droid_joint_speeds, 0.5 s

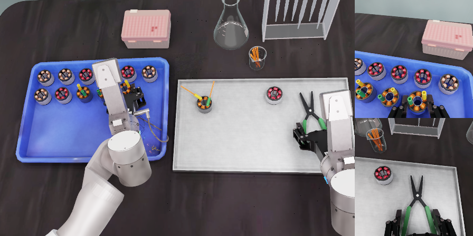R joints 38 57 -78 -113 80 11 -51, 466 -188 22, 75 10 -65, 13 -99 -1, 56. L joints -12 22 33 -94 -50 26 54, 552 229 32, 81 21 -54, 25 -97 0, 34. Camera 125 -18 857, 39 13 -91, 5 -99 -12

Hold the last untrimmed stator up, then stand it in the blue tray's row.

[0.00, 0.00, 0.00, -0.01, 0.00, 0.00, 0.00, 0.20, 0.00, -0.01, 0.00, 0.03, 0.01, -0.01, -0.01, 0.32]
